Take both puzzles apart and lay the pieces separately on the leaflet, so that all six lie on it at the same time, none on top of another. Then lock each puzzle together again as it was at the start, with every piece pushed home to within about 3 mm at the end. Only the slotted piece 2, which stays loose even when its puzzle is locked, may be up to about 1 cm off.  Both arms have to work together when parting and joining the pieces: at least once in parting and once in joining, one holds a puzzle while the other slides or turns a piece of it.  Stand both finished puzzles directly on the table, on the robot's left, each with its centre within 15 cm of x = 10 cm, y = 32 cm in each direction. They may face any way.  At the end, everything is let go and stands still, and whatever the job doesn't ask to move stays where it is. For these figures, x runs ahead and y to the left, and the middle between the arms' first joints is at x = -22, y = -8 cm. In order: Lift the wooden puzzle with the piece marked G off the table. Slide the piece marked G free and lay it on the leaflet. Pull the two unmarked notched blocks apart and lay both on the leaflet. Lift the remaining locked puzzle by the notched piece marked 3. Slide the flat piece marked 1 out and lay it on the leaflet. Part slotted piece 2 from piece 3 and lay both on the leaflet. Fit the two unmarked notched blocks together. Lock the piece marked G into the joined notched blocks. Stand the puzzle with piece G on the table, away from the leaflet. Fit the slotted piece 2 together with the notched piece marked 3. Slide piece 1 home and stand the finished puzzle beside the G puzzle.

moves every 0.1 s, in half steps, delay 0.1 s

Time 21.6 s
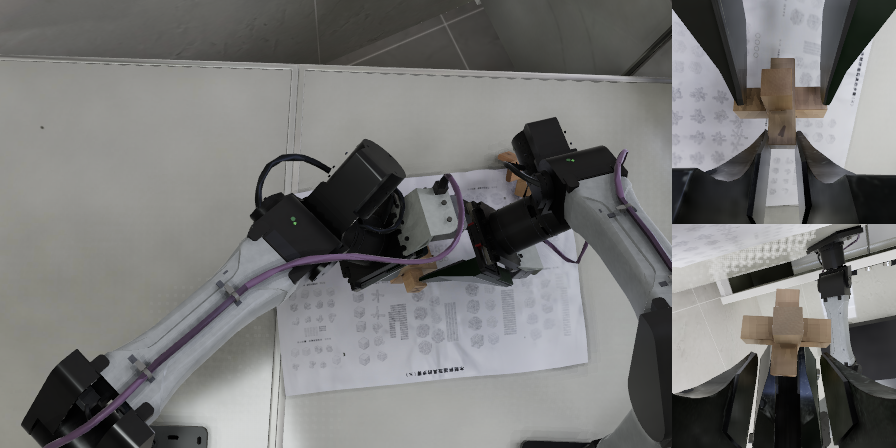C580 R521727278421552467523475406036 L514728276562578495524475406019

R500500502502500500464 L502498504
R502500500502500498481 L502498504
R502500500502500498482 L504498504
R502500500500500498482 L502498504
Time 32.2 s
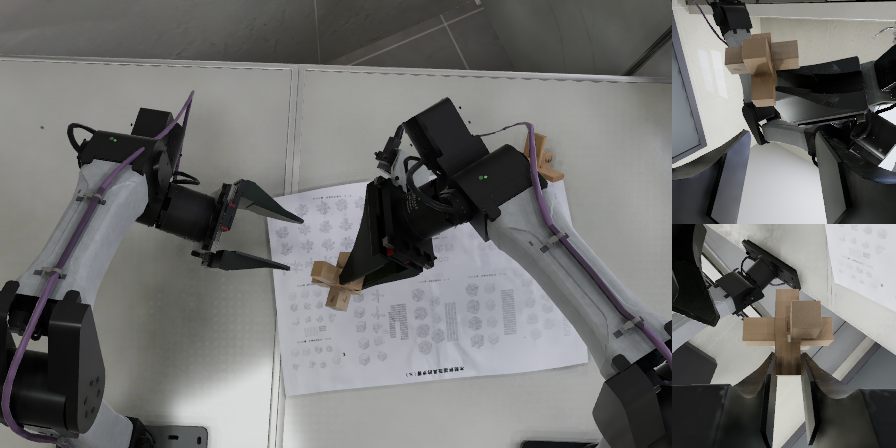C580 R499717272427561469568568475019 L483712280590535473528501596053

R497478525522504502490 L519512474488498499500
R495478525524504501490 L525516473490496499500
R495478525524504501490 L526516483494496499500
R497478525522504500490 L521512494
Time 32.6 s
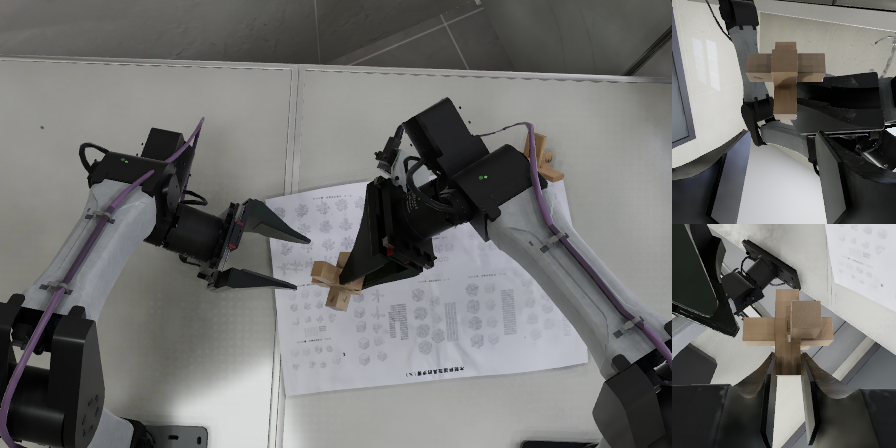C580 R499717272427561469568568475019 L486715273590533470527512596053

R497478525522504500490 L521510504502496498500
R496478523522504500490 L521508506506496497500
R495478525524504501490 L521508506506498499500
R495478525524504501490 L517504506508498499500
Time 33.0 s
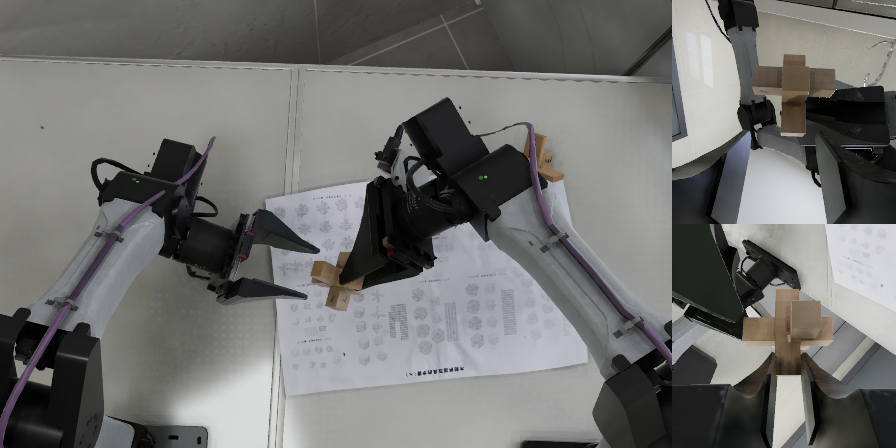C580 R499717272427561469568568475019 L489716272590533471526515596053

R497478525522504502490 L517504510508498497500
R496478523522504500490 L517506506508498497500
R496478523522504500490 L517506506508500497500
R496478523522504500490 L515502508510500497500
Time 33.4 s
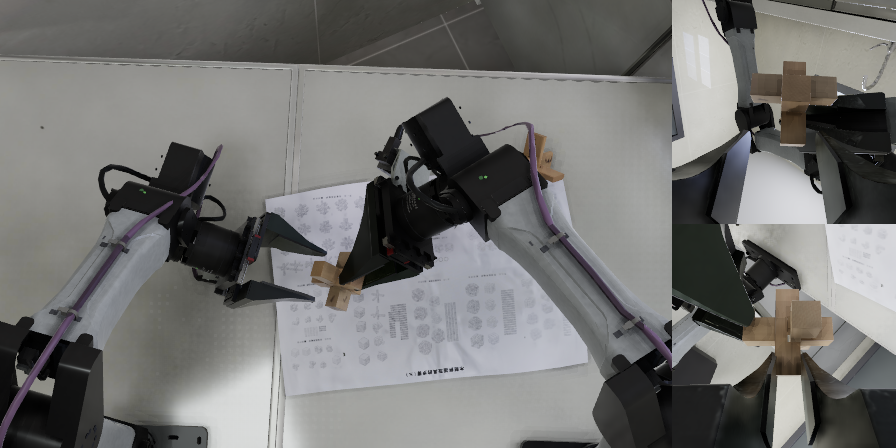C580 R499717272427561469568568475019 L491717271590533471525515596053

R497478525522504502490 L511500511510500497500
R497478525522504502490 L509500509510500497500
R494480523520504502490 L507500507510500497500
R494484521518504500490 L505500506510500497500
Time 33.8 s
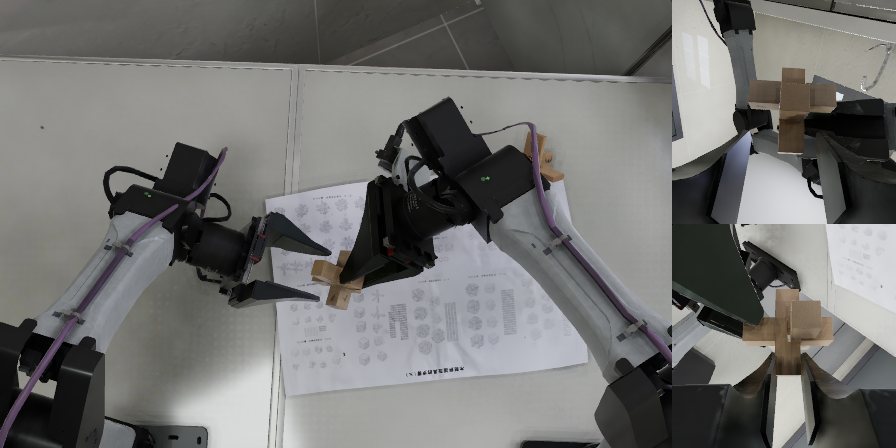C580 R499716272427562471568569476019 L492717272590533472525515596053

R494486521518504500490 L505498506510500497500
R496484521516504500490 L505498508510502497500
R494484519516502500490 L505498508510502497500
R494484519516502500490 L505500508510502497500
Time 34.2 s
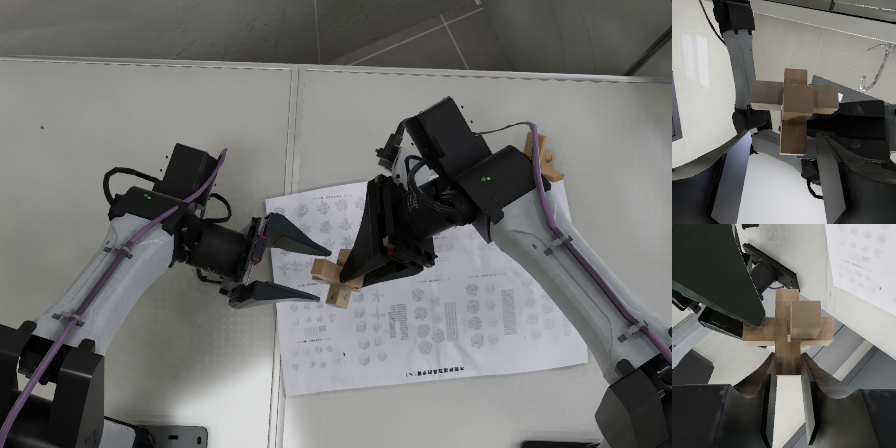C580 R499716273427562471568569477019 L492717272590533472524515596053

R496484519516502500490 L505500508510502497500
R498488516514502500490 L505500508510502497500
R498490516514502500490 L505500508510502497500
R498488516514502500490 L505500508510502497500
R498488514514502500490 L505500508510502497500
R498488514514502500490 L505500508510502497500
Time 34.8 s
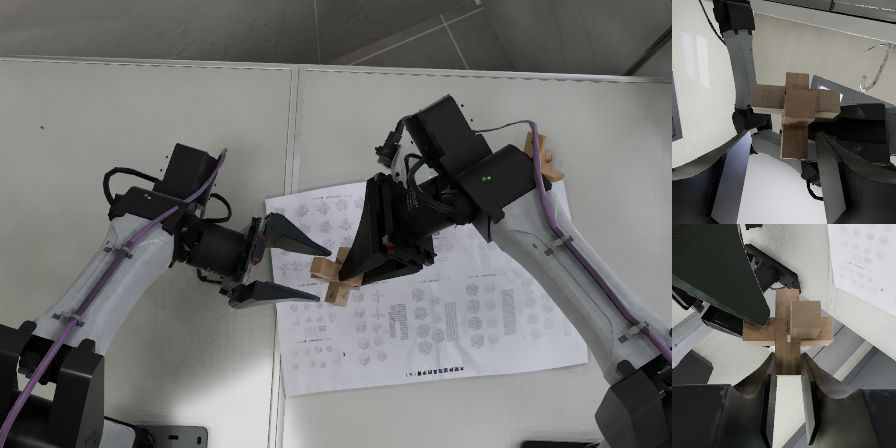C580 R499716273427562472568570477019 L492717272590533472525515596053

R498488516514502500490 L505500508508500497500
R498490514514502500490 L503500506506500497500
R498490514514502500490 L503500506
R498490514514502500490 L500500502
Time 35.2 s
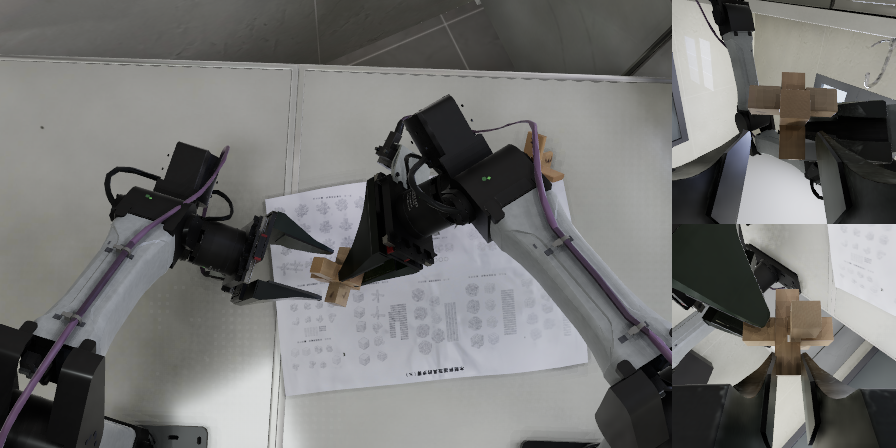C580 R499716273427562472568570477019 L492717272590533473525511596053

R498490516514502500490
R498488514514502500490
R498488514514502500490
R498488514512502501490
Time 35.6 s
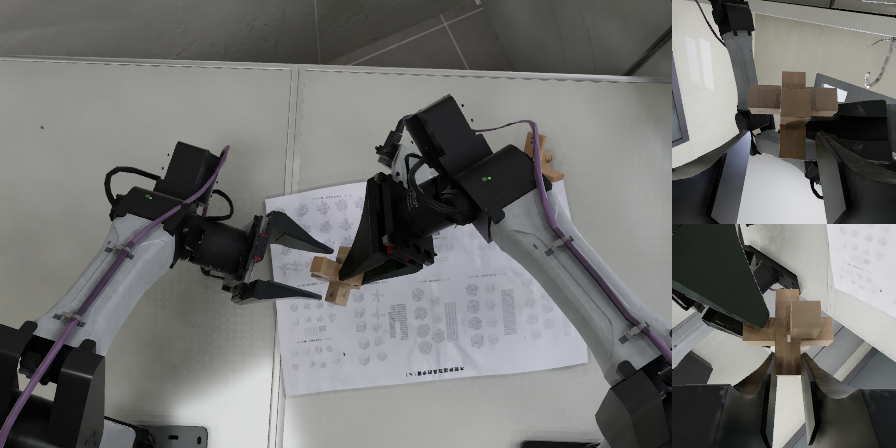C580 R499716273427563473568569478019 L492717272590533473525511596053

R498490514512502501490
R497490512512502501490
R497490512512502501490
R495490513512502501490 L500500502500500500460
R497490512510502501490 L500500502500500500460
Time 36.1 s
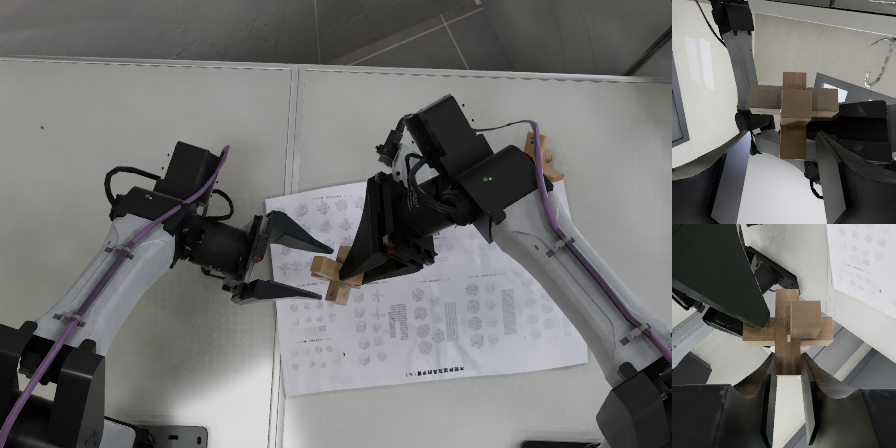C580 R499716273427563473568570478019 L492717272590533473525511596037

R497490512510502501490 L500500502500500500464
R498492522512504501490 L500502498496500500482
R500492522512504501490 L500502498496500502482
R501494524512506501490 L500502498496500502482
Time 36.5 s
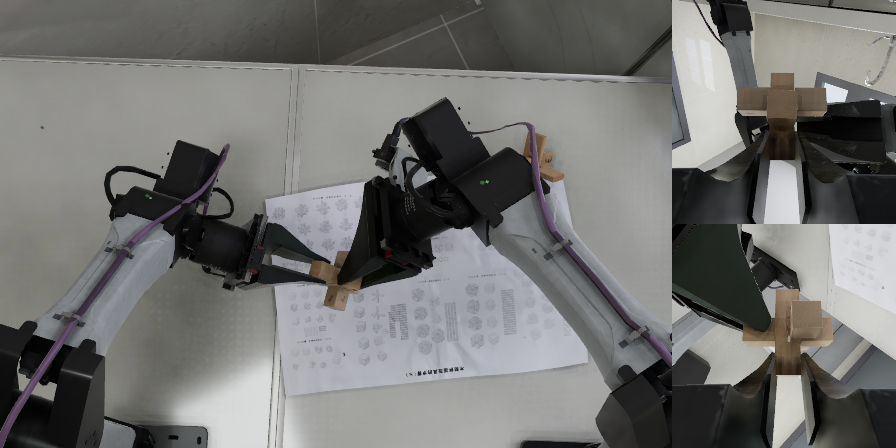C580 R499715272428563472569569479019 L492717273591533473525509596019

R501494524510504501490
R500494522508502501490
R500496522502500504490
R500498520494496505490
R500504518487494506490 L500504498
R500508516479490506490 L498506498
R500510516479492508490 L498506498
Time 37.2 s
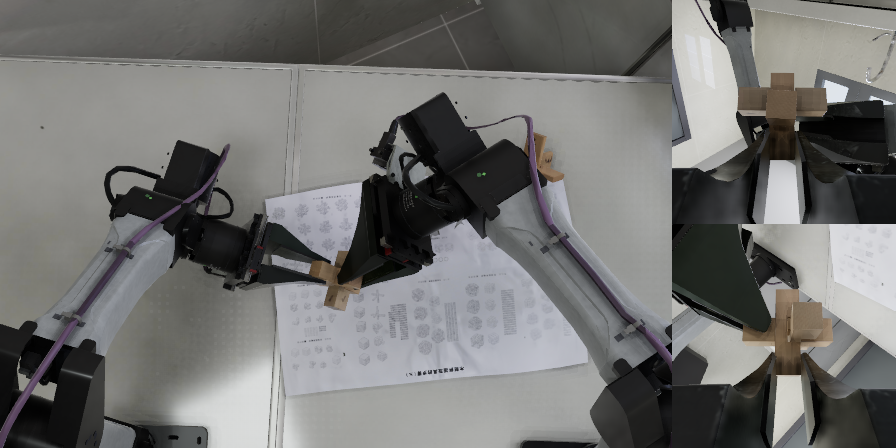C580 R499715272429562467569569479019 L492716273591531473525509596019

R502510516479492508490 L498506498
R502510518485496506490 L500506498
R502510522489500505490 L500504498
R503510524494504503490 L498504498
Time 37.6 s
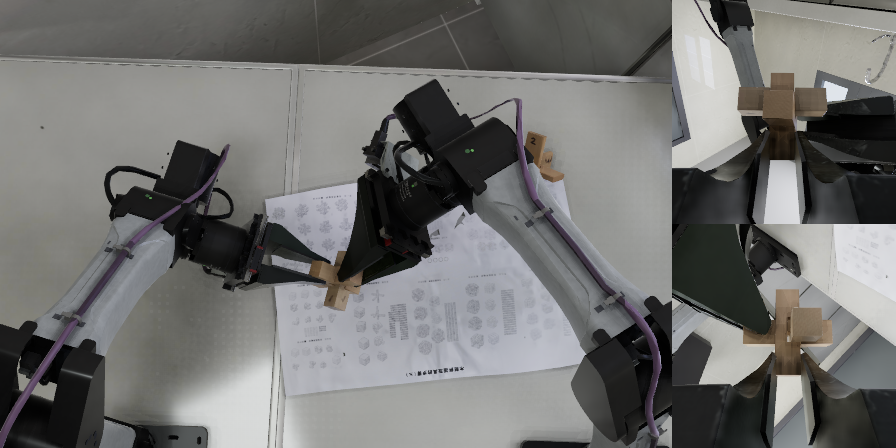C580 R499715273429558460569569478019 L492716273591532473525510596019

R505510528496506502490 L498504498
R506510532500510500490 L500504498
R506510534502514500490 L500504498
R508510539506516499490 L498504498
R511510543506518497490 L498504498
R512510555508518497490
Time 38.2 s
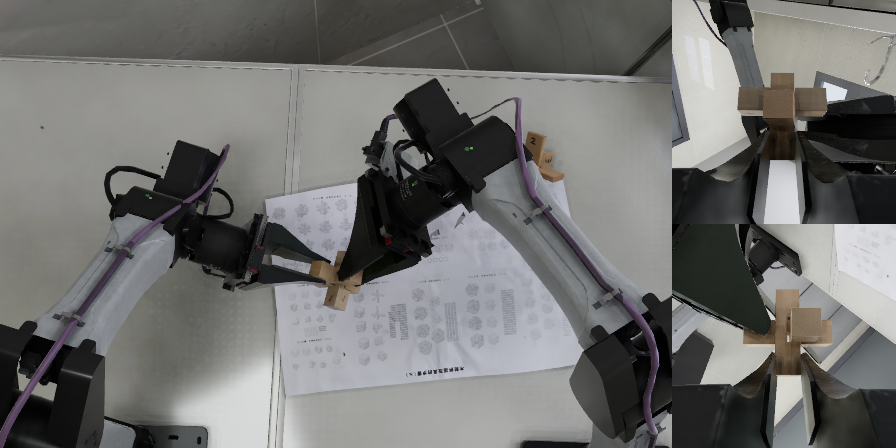C580 R499715273429557460568569477019 L492717273591532473525510596019

R515508565510516497490
R513510565512516497490 L500504496
R514510569512514497490 L498504496
R514514569510514497490 L497508492
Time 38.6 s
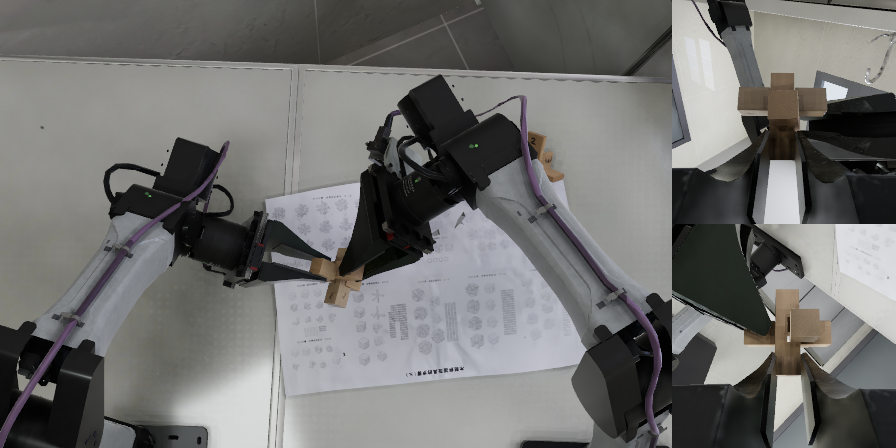C580 R499714275428558462568569476019 L493716274591532474525509596019

R513516567506512497490 L497510490
R514518571506512497490 L497512490
R514518569508512499490 L499512488
R516518573510512501490 L498512486494502503490
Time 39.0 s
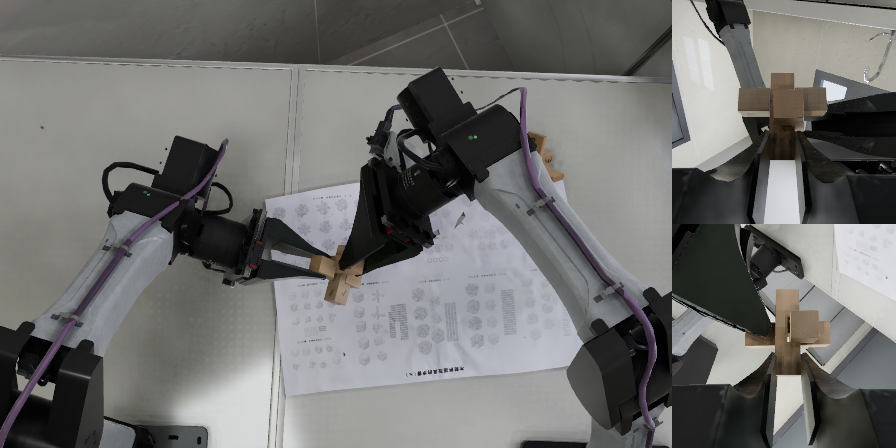C580 R499714276429558461569568475019 L492715274591532474524508597019

R519518576510514501490 L498514486494502503490
R519518576512514501490 L498514486494502503490
R518518574512514501490 L500514484494502503490
R518520572512514501490 L500514484494502503490
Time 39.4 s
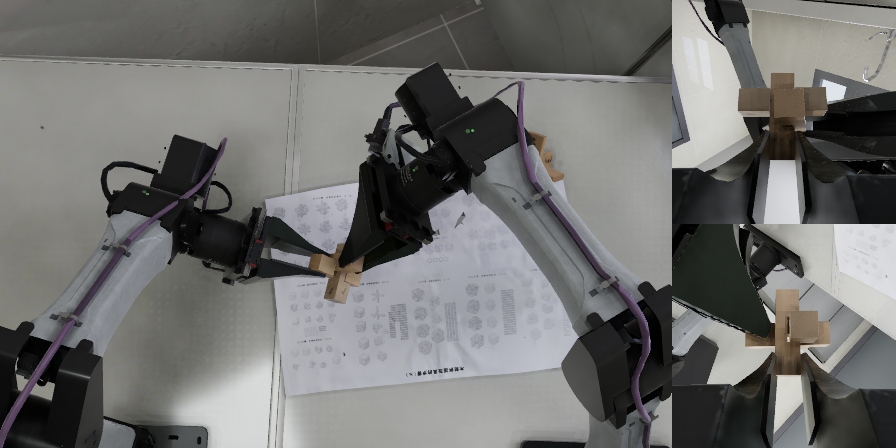C580 R499714277429558460570567475019 L492715275591532475524508597019

R518520572512514503490 L500514484494502505490
R518520570512514503490 L500514482494504505490
R518520568512514503490 L498514482494504505490
R516520569512514503490 L498514482494504505490
R516520569514514500490 L498516480494504505490
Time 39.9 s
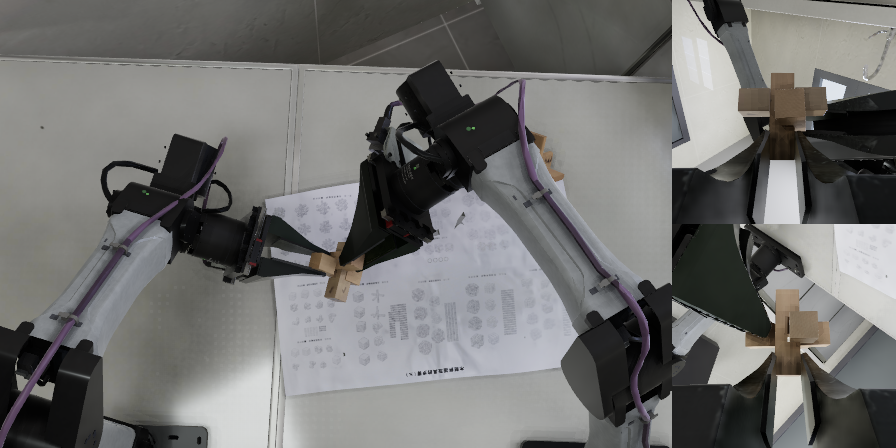C580 R499714277429558460569567475019 L492715275592532475524507597019

R516522569514514500490 L498516480492504505490
R516522569514514500490 L498516480492504505490
R516522569514514500490 L498516480492504505490
R516522569514514500490 L498516480492504505490
R516522569514514500490 L498516480492504505490
R515522567514514500490 L498516480492502505490
R515520565514512500490 L498516480492502505490
R515520565514512500490 L498516480492502505490
R515520565514512500490 L498516480492504505490
R515520565514512500490 L498516480492504505490
R515520563514512500490 L498516480492504505490
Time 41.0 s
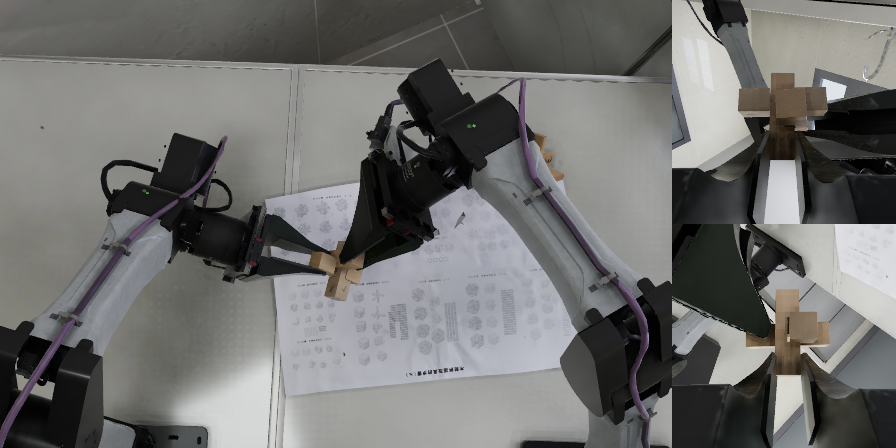C580 R499714278429558460569567474019 L492715275592532475524507597019

R515522563514512500490 L498516478492504505490
R515522563514512500490 L498516478492504505490
R515522563514512500490 L498516478492504505490
R515522563514512500490 L498516478492504505490
R515522563514512500490 L498516478492504505490
R515522563514512500490 L498516478492504505490
R515522561514512500490 L498516478492502505490
R515522563514512500490 L498516478492504505490
R500500500500500500490 L500500500500500500490
hold
hold
hold
hold
R500500500
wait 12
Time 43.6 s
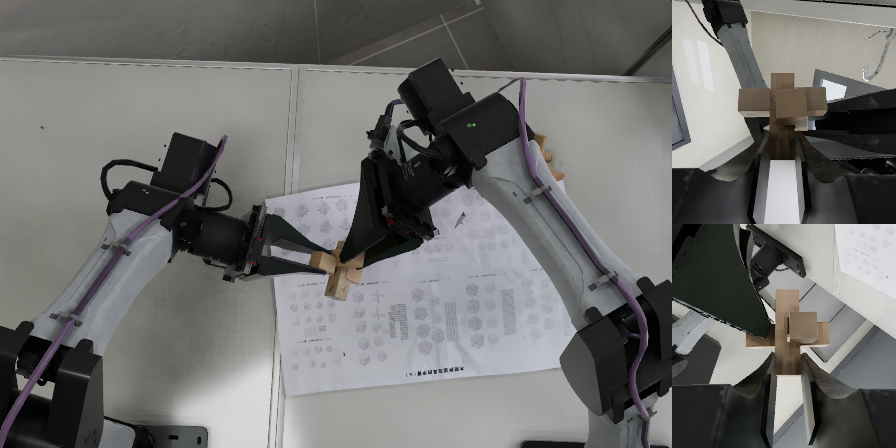C580 R499714278429557460569567474019 L492715275591532475524507597019

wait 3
R500498500502500500490
R500498498506502497490
R500496498510502497490
R500496498516504496490
R498496496517504494490
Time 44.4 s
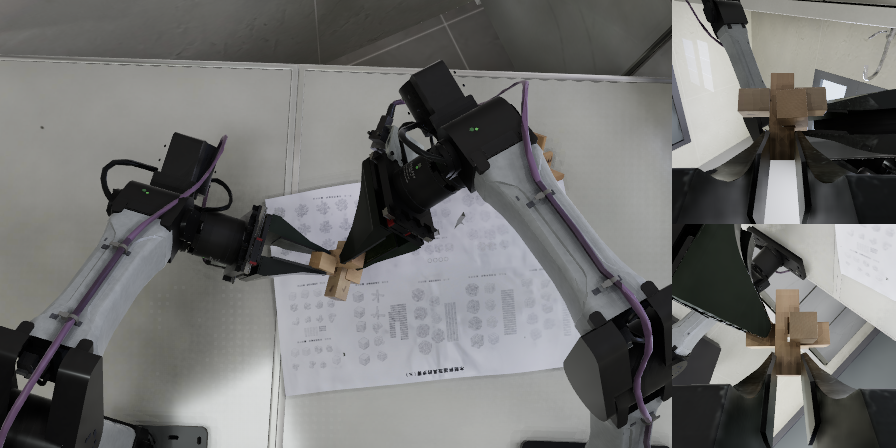C580 R499714278428559462569568475019 L492715275591532475524507597019

R498496498517504494490
R496498502515502492490
R497500506511502493490
R499500506507502493490 L498502500
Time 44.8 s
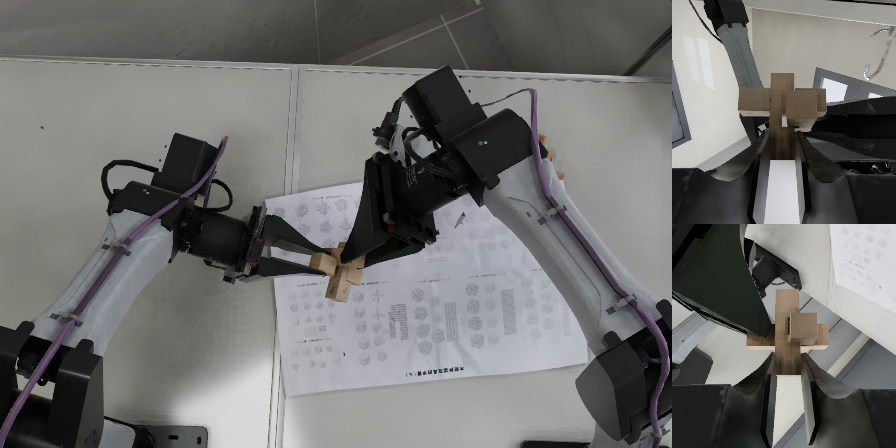C580 R499713279429563469570568479019 L493715275591531474524508597019

R499498506
R501498508497500494490 L498500502
R501496506
R501500506496498496490 L498500502
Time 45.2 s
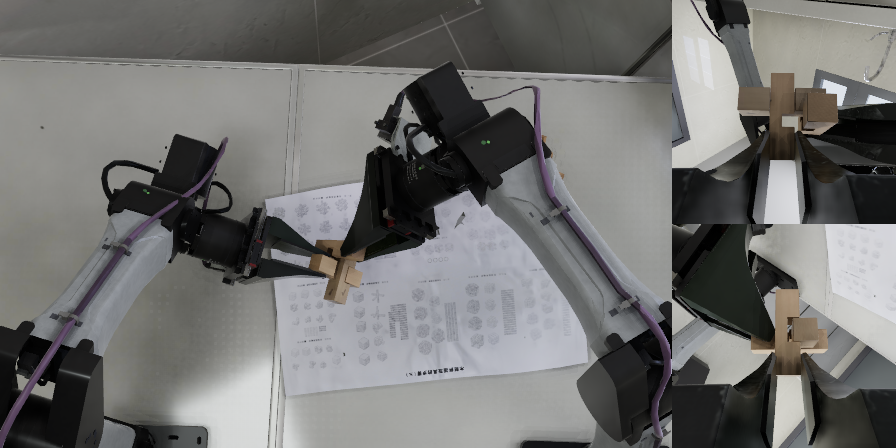C580 R499712281429565473570569481019 L493715274591531474525508597019

R502508504491498495490 L498500502
R502510502490498497490
R504514500488498499490 L498502502
R501520490486496500490
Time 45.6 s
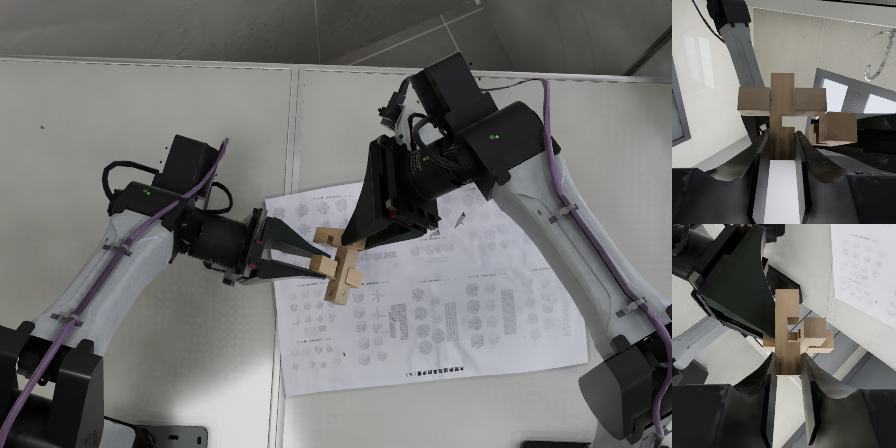C580 R500711284428565476569570481019 L493715274591531474525509596019

R498522486486496504490 L498500504
R496522480486494502490 L499500506
R495520476486494500490 L499500508
R494510479488494499490 L499500510
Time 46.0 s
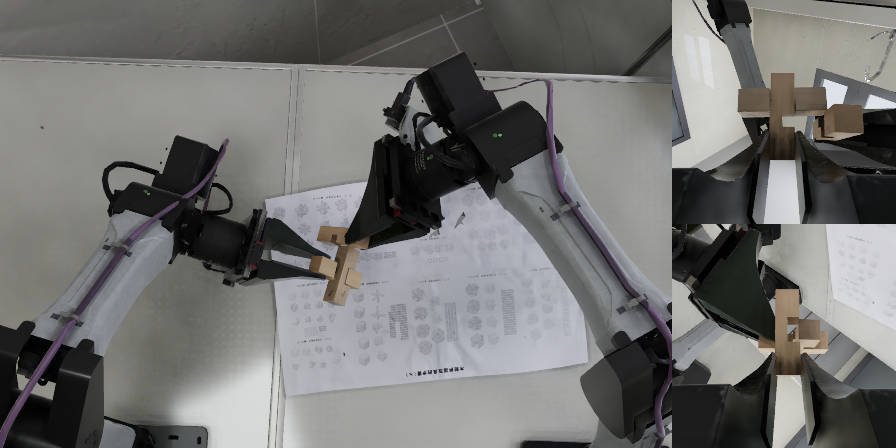C580 R501712284427564476569570480019 L492715274591531474525509596019

R493510477488494497490 L501498510
R493510477488494497490 L501498510
R493510477488494497490 L499498512
R496510478488494497490 L501498512
R496510478488494497490 L499498512
R496510478488494497490 L501498512
R494510481488494497490 L501498512
R494510481488494497490 L499498512
R494510481490494499490 L499498512
R494510483490494499490 L501498512
R494510481490494499490 L501498512
R494510481490494499490 L499498512
R494510481490494499490 L499500512
R494510483490494499490 L501500512
R494510481490494499490 L501498512
R494510483490496499490 L499498512
R495510489490494499490 L499498512
R497508494490494499490 L501498512
R501508508490494499490 L501498512
R505506524492494499490 L501498512
R513514529497494494490 L499498512
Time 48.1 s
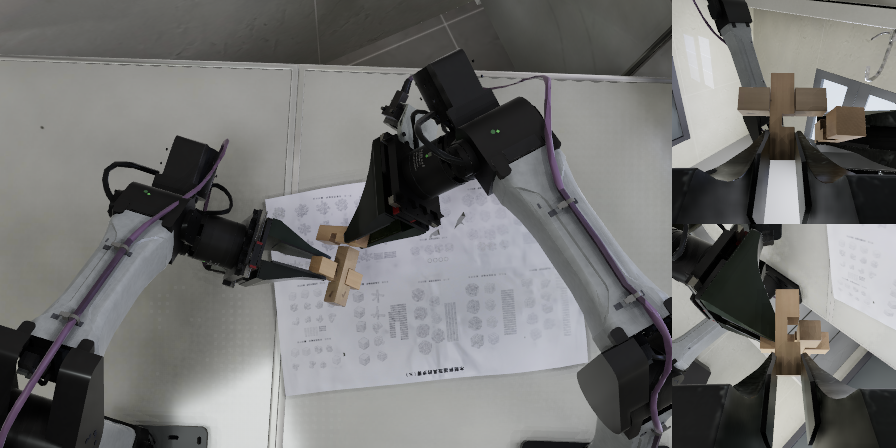C580 R500712285428564474569570481019 L492715274591531474525509596019

R525522529503494490490 L499498512
R538538516512492481490 L501498512
R545554509521492472490 L501498512
R552566500530492466490 L499498512
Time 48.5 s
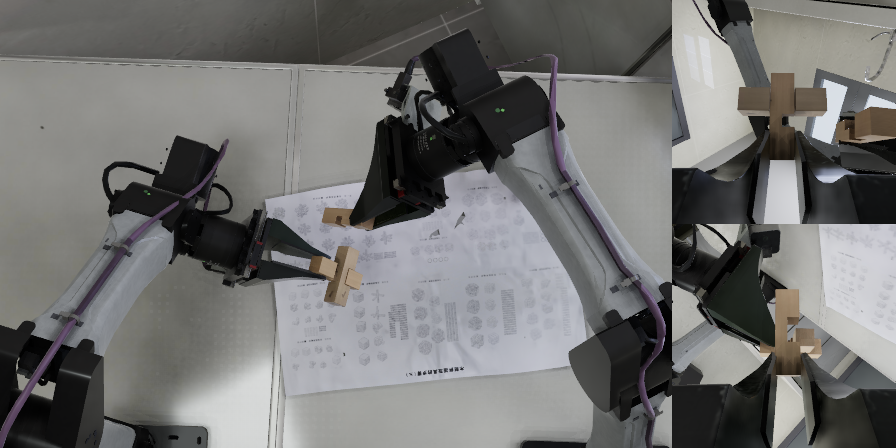C580 R503714290431568478572568487019 L492715274591531473525509596019

R558568498536494462490 L499498512
R557554502548494464490 L501498512
R552538514559496467490 L501498512
R546534519561496471490 L499498512
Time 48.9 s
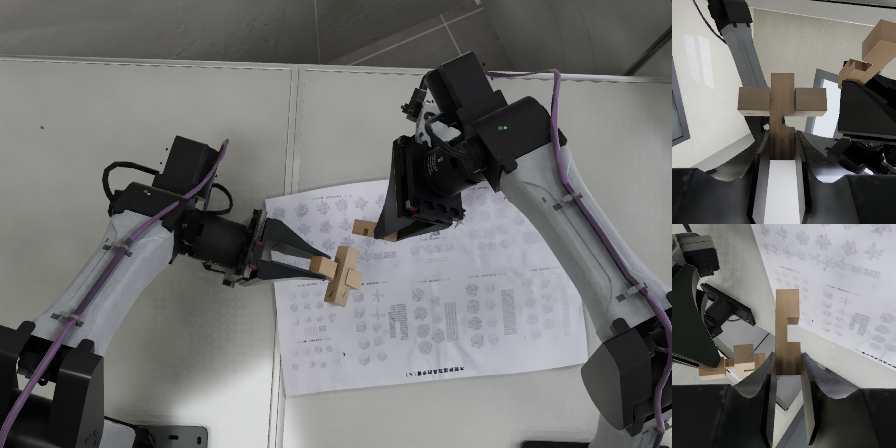C580 R513724287445582487583555495019 L492715274591531473525509596019

R541538522561498469490 L499498512
R535540524561500471490 L501498512
R533538528563502471490 L501498512
R530528533565504473490 L501498512
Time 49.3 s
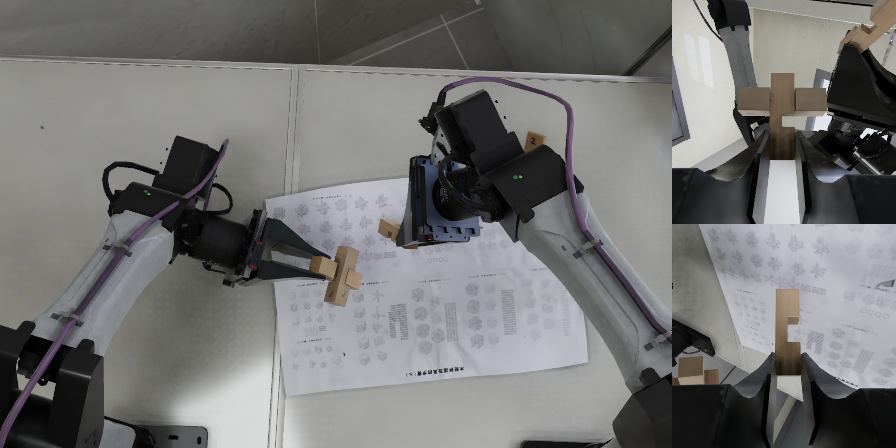C580 R519731286456590507590543507019 L492715274591531473525509596019

R525520540566506475490 L501498512
R519514540568510478490 L499498512506498499490
R515510543568512478490 L499498512506498499490
R513506541568516480490 L501498512
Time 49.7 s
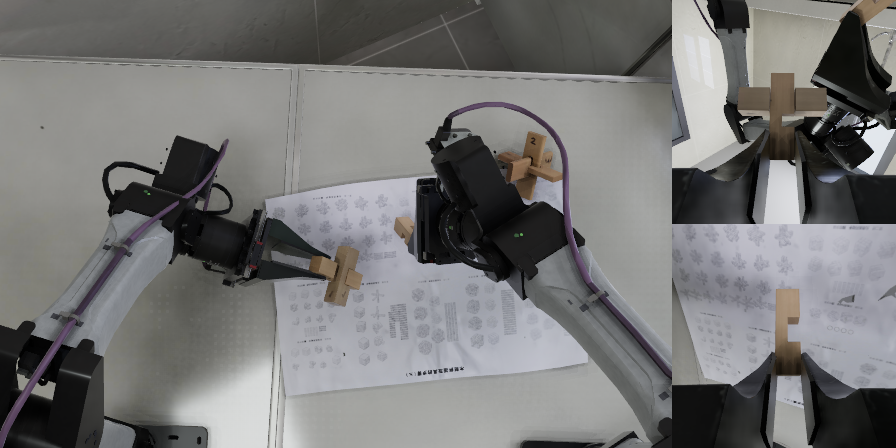C580 R523737286467589530594530515019 L492715274591531474525509596019

R505496546569520484490 L501498510
R503490544569524488490 L501498512
R501484544570528492490 L501498512
R497478543570530496490 L499498512
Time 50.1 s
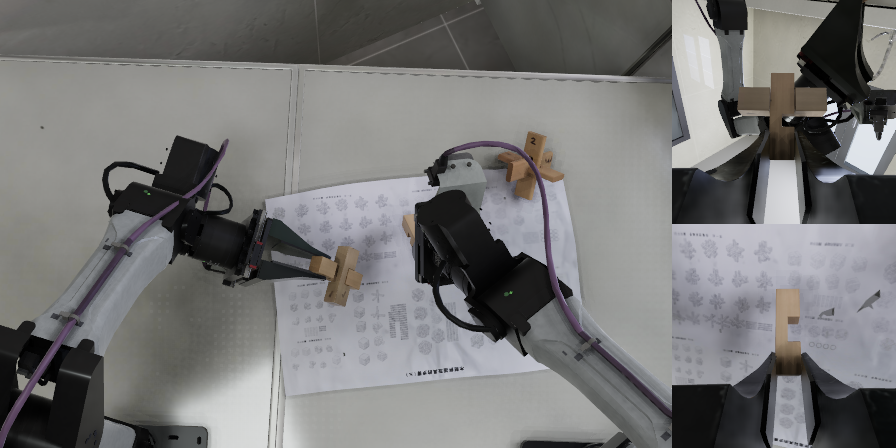C580 R524741286476581553597517518019 L492715274591531474525509596019

R495472543570534498490 L499498512
R494464539571536502490 L501498512
R494458535569540506490 L501498512
R495458531567542509490 L501498512
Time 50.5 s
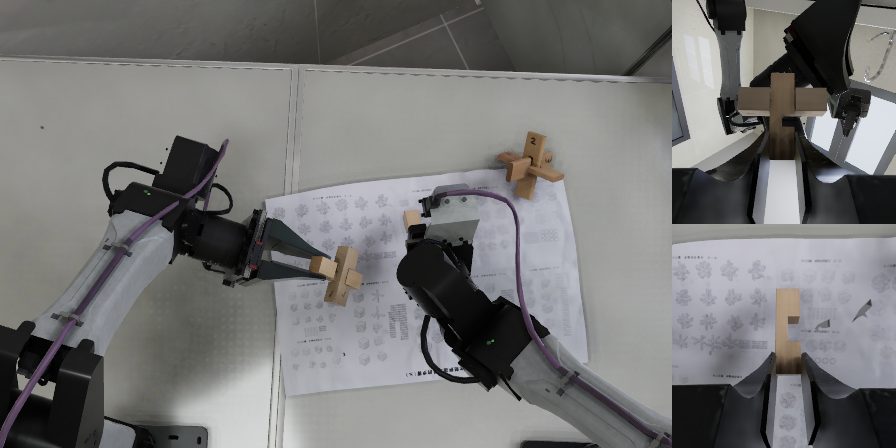C580 R523743286485566574599509512019 L492715274591531474525509596019

R497458527566542511490 L501498512
R505476524555538506490 L501498512
R512496519542536501490 L501498510
R514498517530528501490 L499498510
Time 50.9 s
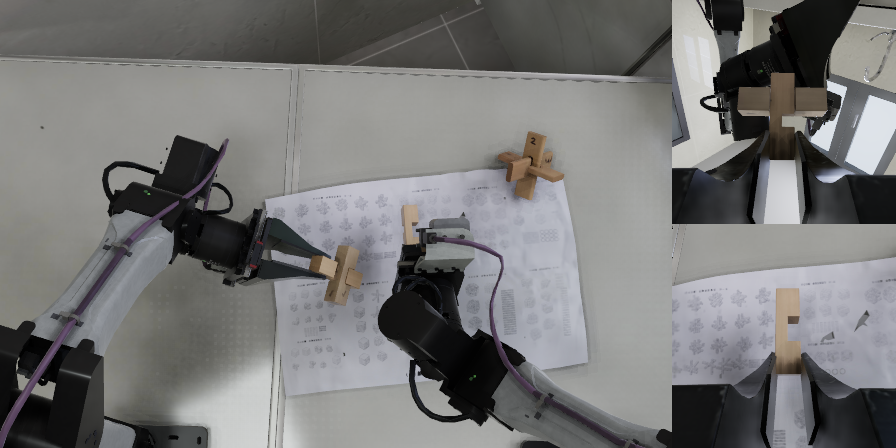C580 R522742286493547588600509503019 L493715274591532474525509597019

R513498513522522500490 L499498506
R513500511516518498490 L499498506
R513508507511514495490 L499498506
R512516503507512493490 L499498506
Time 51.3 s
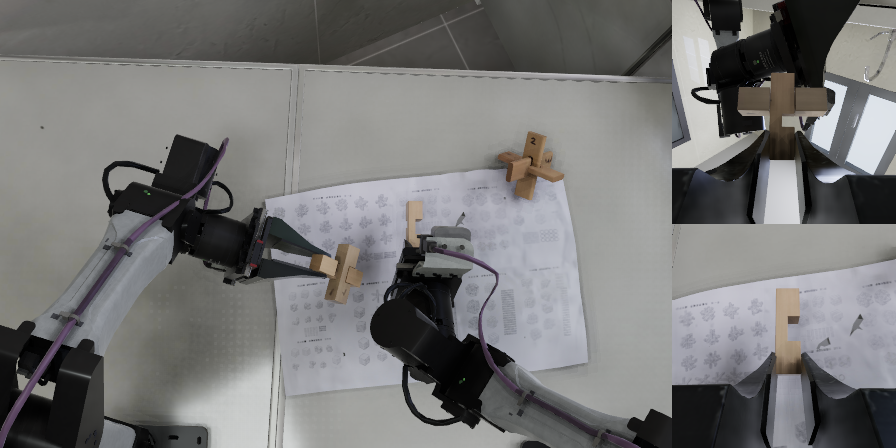C580 R522743288498542591600509498019 L493715274591532474524508597019

R510512501507510493490 L499498506
R510514501507510493490 L501498506
R510514501505510493490 L501498506
R510510503507510493490 L499498506
